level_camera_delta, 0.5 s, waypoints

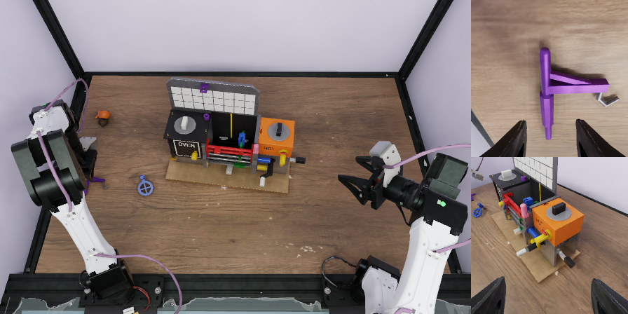R 269 712 393, -65 38 66, 71 -1 71, 61. L -436 936 485, 0 98 -22, 100 0 -2, 36. Camera 979, 1 86 51, 100 -1 0

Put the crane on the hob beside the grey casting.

R500500500500500500501 L495524492497501499501
